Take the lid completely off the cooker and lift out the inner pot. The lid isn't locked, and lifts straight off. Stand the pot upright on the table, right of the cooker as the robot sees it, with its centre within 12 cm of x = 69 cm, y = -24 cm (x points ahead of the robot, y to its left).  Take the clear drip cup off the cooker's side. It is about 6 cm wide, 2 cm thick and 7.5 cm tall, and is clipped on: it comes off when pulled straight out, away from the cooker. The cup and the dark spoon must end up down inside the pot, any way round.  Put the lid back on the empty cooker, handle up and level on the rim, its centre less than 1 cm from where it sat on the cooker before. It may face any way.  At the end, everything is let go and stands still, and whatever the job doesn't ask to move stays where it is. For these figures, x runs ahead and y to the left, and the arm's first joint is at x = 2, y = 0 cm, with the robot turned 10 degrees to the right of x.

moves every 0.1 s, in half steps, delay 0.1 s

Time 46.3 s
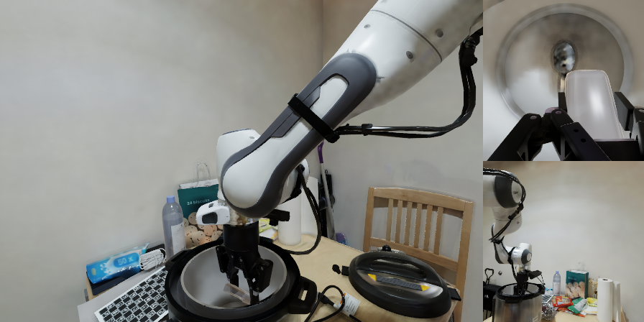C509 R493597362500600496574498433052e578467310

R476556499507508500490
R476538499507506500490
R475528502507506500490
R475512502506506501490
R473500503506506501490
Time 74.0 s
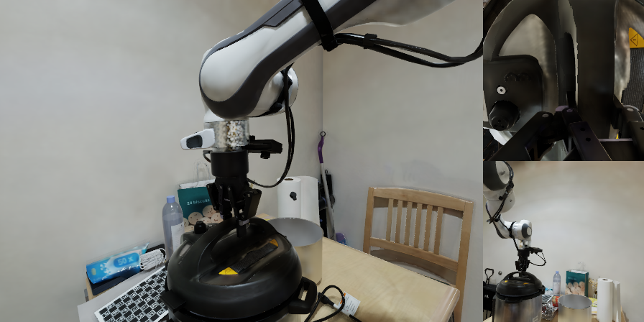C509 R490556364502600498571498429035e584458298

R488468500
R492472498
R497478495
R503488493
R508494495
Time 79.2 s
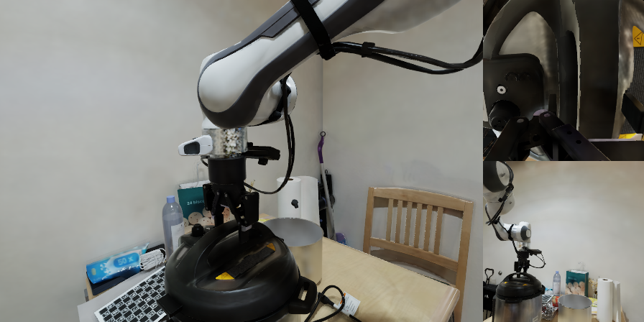C509 R488559364500600500571500429076e583459299

R506496501
R506496501
R506496501
R504496499
R504496499
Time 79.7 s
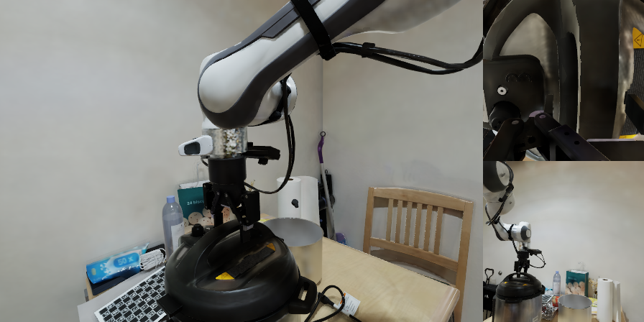C509 R488559364500600500571500429076e583459299

R503496498
R503498498
R503484498
R503472498
R503448498
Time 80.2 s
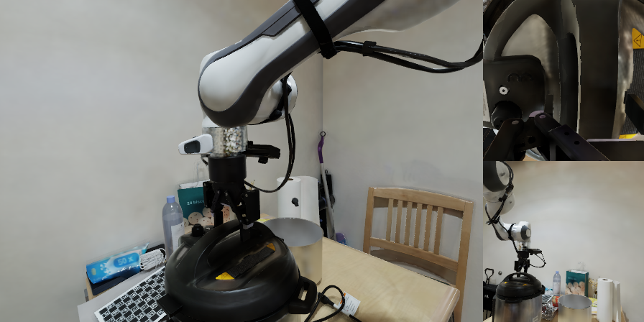C509 R488557364499600501571501429076e584458298

R505426497
R505416497
R505416497
R505428497
R504442495
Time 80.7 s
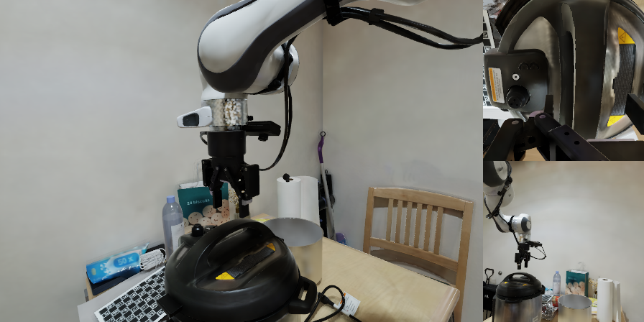C509 R488543364499600501571502429076e587457297

R502460496
R501472497
R501486497
R501494497
hold
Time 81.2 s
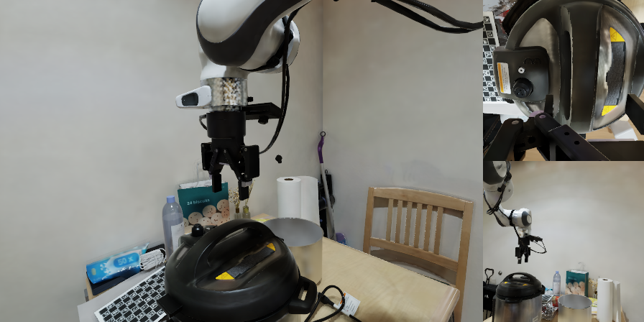C509 R488537364499600501571502429076e588456296

hold
hold
hold
hold
R496504501
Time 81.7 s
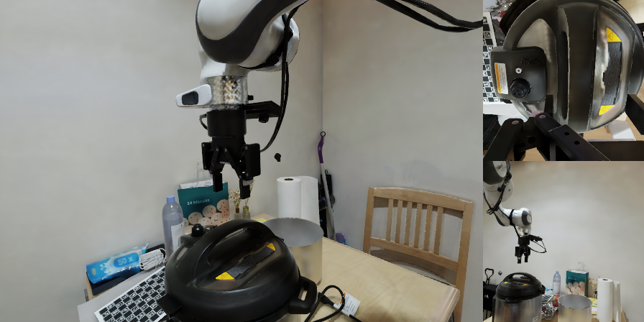C509 R489537364500600501571500429076e588456296

R497504502
R497504502
R497502502
hold
hold
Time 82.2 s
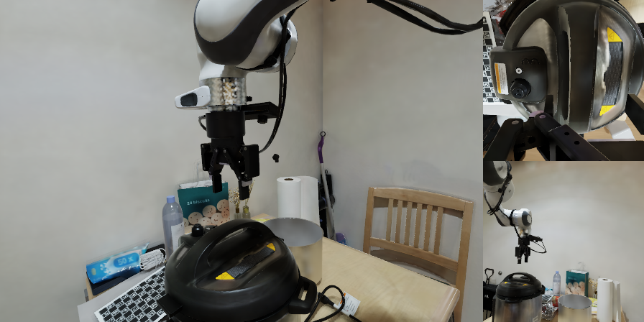C509 R488537364500600500571500429076e587456297

hold
hold
hold
hold
hold
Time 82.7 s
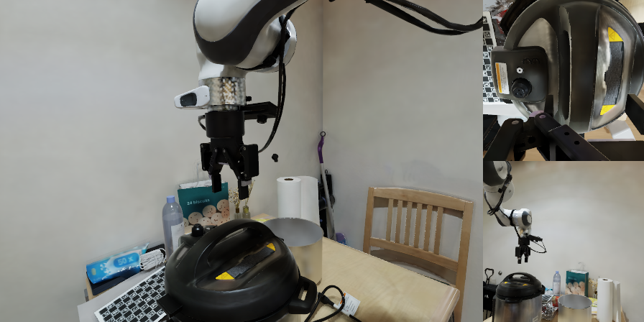C509 R488537364500600500571500429076e587456297

hold
hold
hold
hold
hold
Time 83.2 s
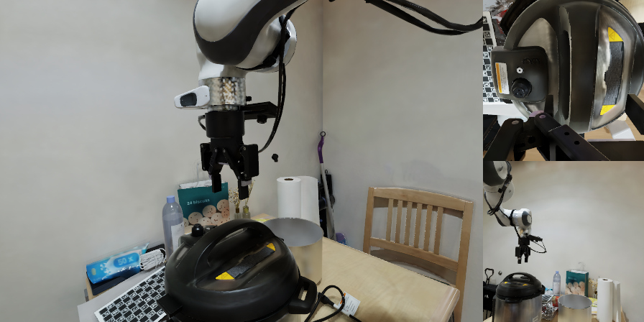C509 R488537364500600500571500429076e587456297

hold
hold
hold
hold
hold
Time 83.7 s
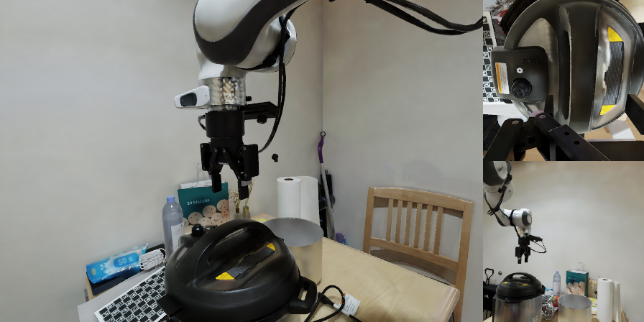C509 R488537364500600500571500429076e587456297

done
